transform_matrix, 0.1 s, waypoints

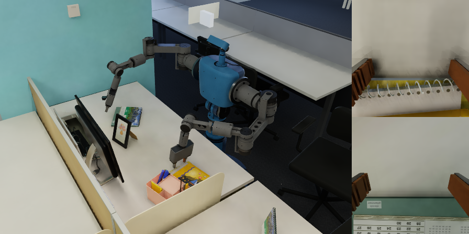R 575 -485 93, 31 -21 -93, -56 -83 0, 68. L 436 188 15, 1 -17 -99, -100 -7 0, 67. Camera 1211 1300 1269, -46 -68 -56, -83 56 0
right matrix: 0.766 -0.564 0.307 0.575 -0.522 -0.826 -0.215 -0.485 0.375 0.004 -0.927 0.093; gripper: 0.068
left matrix: 0.063 -0.998 0.015 0.436 -0.983 -0.065 -0.171 0.188 0.172 -0.004 -0.985 0.015; gripper: 0.067

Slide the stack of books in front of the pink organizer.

right matrix: 0.770 -0.559 0.306 0.575 -0.518 -0.829 -0.211 -0.485 0.372 0.004 -0.928 0.093
left matrix: 0.067 -0.998 0.015 0.437 -0.982 -0.069 -0.173 0.176 0.174 -0.003 -0.985 0.015; gripper: 0.068
